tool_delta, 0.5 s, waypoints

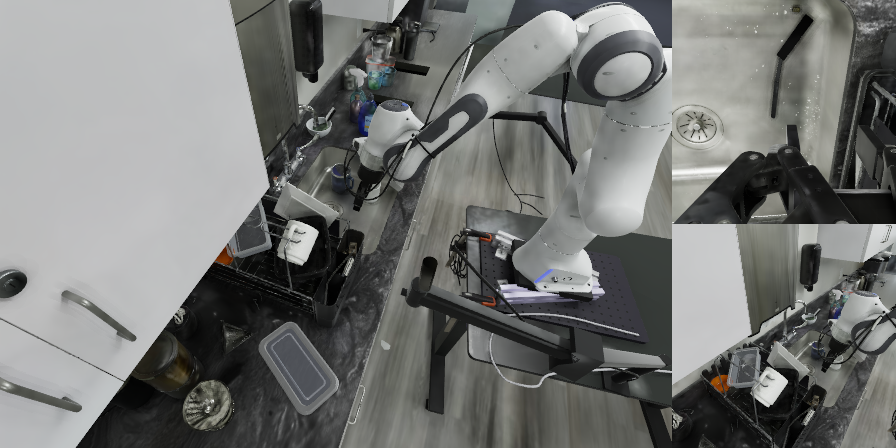R 76 761 713, -20 98 -4, -34 -11 -93, 46. Camera 1067, 0 77 63, 100 0 0

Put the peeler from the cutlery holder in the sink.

R557623399519478499523
